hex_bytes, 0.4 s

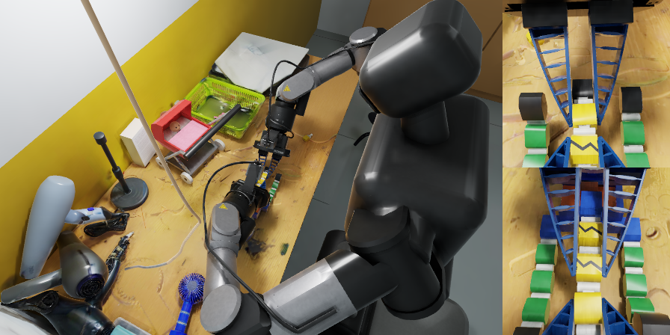R 45 820 575, -25 69 -67, -94 -1 34, 18. L 29 814 538, 37 45 81, 91 0 -41, 18. Camera 866, 0 81 59, 100 0 0

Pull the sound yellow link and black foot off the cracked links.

7BD8037C3800800800FFF80980E806800800800FFF
